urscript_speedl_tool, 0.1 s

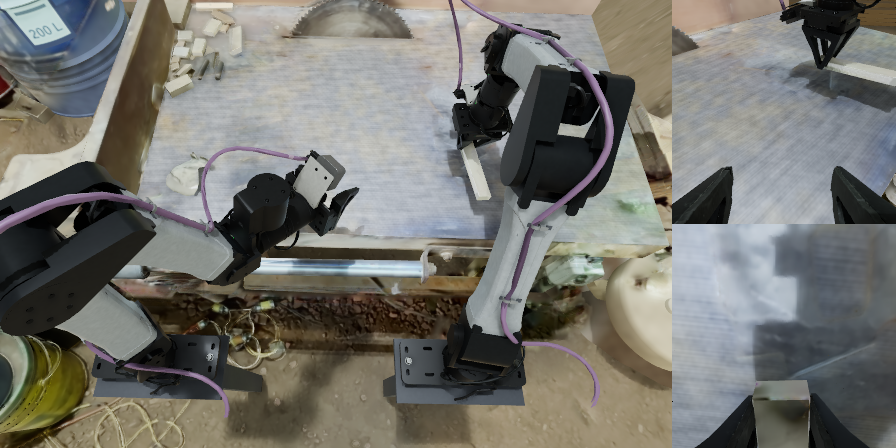R 274 665 484, -3 100 2, 100 3 8, 24. L 13 591 347, 71 27 65, 68 1 -73, 50. Camera 726, 0 91 41, 100 0 0

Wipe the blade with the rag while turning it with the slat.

speedl(in_tool([-0.005, -0.084, -0.014, -0.04, -0.07, 0.63]), a=5) # right
rq_move(255) # right
speedl(in_tool([-0.006, 0.000, 0.033, 0.00, 0.06, 0.01]), a=5) # left
rq_move(114) # left
